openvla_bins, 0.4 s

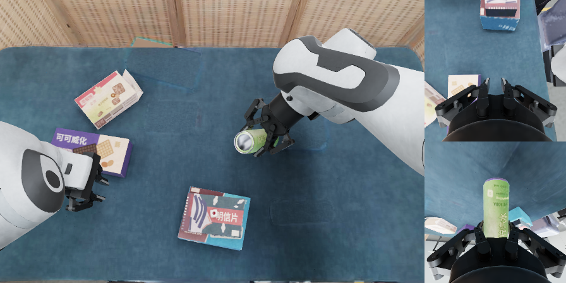R 100 0 778, -53 58 62, 53 80 -28, 53. L -275 118 764, 26 37 89, -15 93 -34, 30. Camera 861, 0 -35 -94

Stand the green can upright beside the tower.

158 147 118 113 106 129 42 128 128 128 128 128 128 90
